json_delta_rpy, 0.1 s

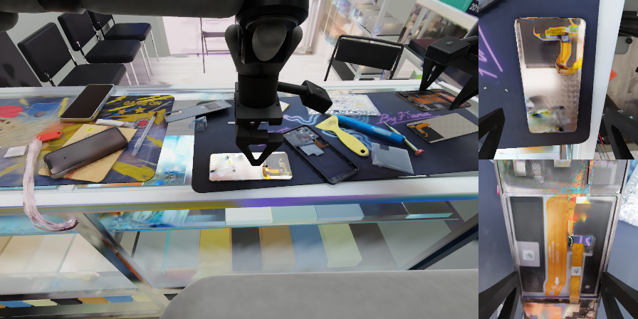R 491 -364 87, -6 16 -99, 94 34 0, 68. L 375 28 71, -1 0 -100, -100 -1 1, 88. Base. Camera 65 62 356, 68 -1 -73, -2 -100 0

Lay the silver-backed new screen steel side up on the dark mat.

{"right": {"grip": 0.69}, "left": {"position": {"x": 0.6, "y": 0.5, "z": -0.1}, "rotation": {"roll": -0.2, "pitch": 0.0, "yaw": 0.0}, "grip": 1.00}}
